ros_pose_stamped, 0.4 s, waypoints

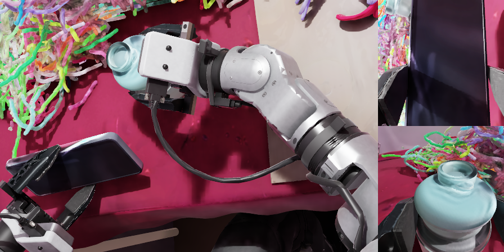R 283 141 85, 25 95 -19, 97 -25 -2, 67. L 163 269 63, 70 -56 -44, -57 -8 -82, 77. Camera 128 -212 721, 10 42 -90, -7 -90 -43
right_pose: {position: {x: 0.2835, y: 0.1408, z: 0.0847}, orientation: {x: -0.616, y: -0.466, z: -0.498, w: 0.394}}
right_gripper: {position: 0.0667}
left_pose: {position: {x: 0.1634, y: 0.2687, z: 0.0627}, orientation: {x: -0.525, y: 0.666, z: -0.516, w: 0.122}}
left_gripper: {position: 0.0770}

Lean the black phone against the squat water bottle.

right_pose: {position: {x: 0.2835, y: 0.1442, z: 0.0816}, orientation: {x: -0.611, y: -0.471, z: -0.498, w: 0.396}}
right_gripper: {position: 0.0511}
left_pose: {position: {x: 0.1561, y: 0.2682, z: 0.0611}, orientation: {x: -0.452, y: 0.662, z: -0.562, w: 0.205}}
left_gripper: {position: 0.0600}
